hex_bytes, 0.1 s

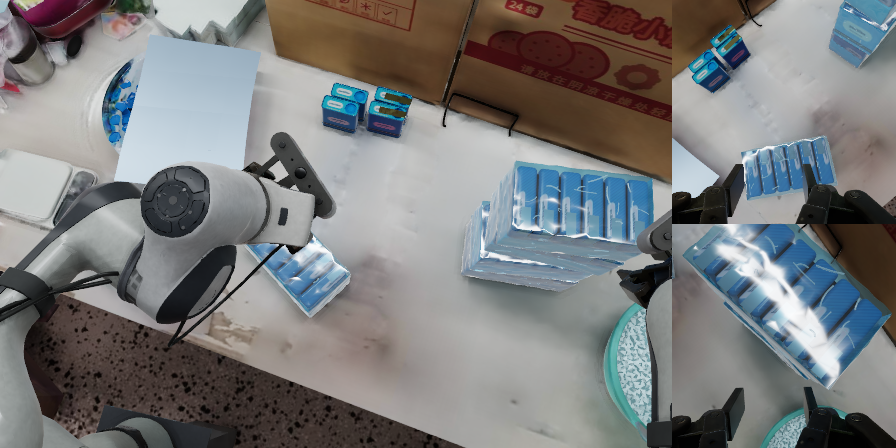R 438 808 175, -7 96 26, 80 -10 59, 53. L -65 840 268, 26 93 26, 54 8 -84, 53. Camera 1237, 0 96 28, 100 0 0

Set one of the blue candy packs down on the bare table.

7FE82D7FC8117FB7C965D85782581A8007FE82B65D
